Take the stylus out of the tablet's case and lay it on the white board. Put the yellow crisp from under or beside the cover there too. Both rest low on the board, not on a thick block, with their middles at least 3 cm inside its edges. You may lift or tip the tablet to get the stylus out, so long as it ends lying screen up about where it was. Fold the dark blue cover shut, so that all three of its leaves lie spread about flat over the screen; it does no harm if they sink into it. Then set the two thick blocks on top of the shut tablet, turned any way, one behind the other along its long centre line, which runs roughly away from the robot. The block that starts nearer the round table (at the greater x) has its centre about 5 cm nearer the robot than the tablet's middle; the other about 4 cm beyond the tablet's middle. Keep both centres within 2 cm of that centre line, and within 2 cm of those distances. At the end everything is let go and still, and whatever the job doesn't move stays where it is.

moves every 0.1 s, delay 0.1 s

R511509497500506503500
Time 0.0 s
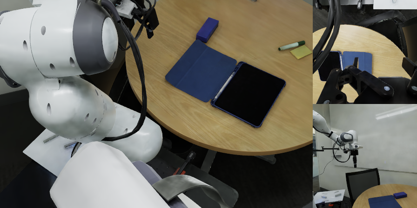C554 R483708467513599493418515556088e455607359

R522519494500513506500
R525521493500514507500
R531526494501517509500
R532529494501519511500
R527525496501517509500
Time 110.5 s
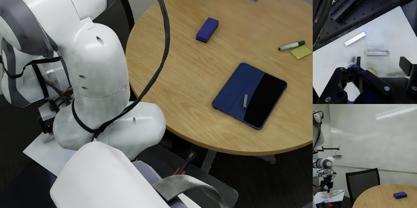C554 R426768412515594470411500455080e456607383

hold
R501509497
R502519494
R503523493
R502526492
R500524492
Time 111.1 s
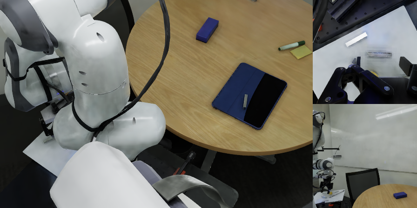C554 R428771411515595471411500454080e456607386

R499523493498502500500
R499517496498502500492
R498513497498502499492
R497508499499502499494
R496506501
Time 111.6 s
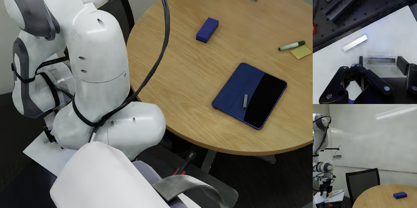C554 R429776409515594470411500454071e456609395

R496505502
R496504502
R496504502
R496504502
R496504502
R496504502
R496504501500501500495
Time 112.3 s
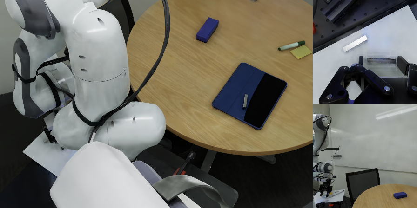C554 R429776409516594470411500455071e456610396

R496504500499501500495
R496503500
R497502500
R498501500
hold
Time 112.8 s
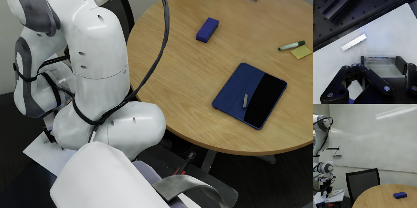C554 R428777409515594469410500456066e456611398

hold
hold
hold
hold
R499500500500500500460
R500500500500500500460
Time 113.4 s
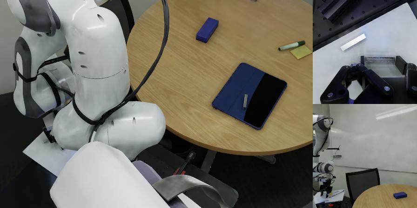C554 R428777409515594469410500455063e456611398

R500500500500500500460
R500500500500500500460
R500500500500500500460
R500500500500500500460
hold
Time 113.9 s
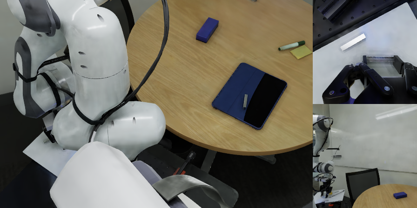C554 R428777409515594469410500456058e456610396

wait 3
R500486501
R501471502
R505459510
R513451521
R519459528503498499490
R520470527502498499490
